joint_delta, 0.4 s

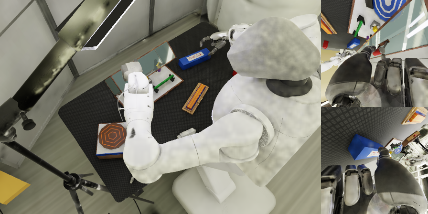R joints 81 -60 -19 68 -66 -4 14, 533 -306 64, 10 59 -80, -98 21 3, 74, tips -51 -55 202, -48 -141 202, -18 -77 99, 1 -78 93, 19 -85 82. L joints 79 -63 4 98 -105 0 -13, 558 194 217, 40 -28 -87, 90 -4 43, 31, tips -47 78 196, -46 118 198, -21 74 101, -1 77 95, 18 83 84. Camera -48 557 1043, 40 -33 -86, -64 -76 0

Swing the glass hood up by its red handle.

R500500500500500500500502t500500500i500501500 L519530510455515527517501t500500500
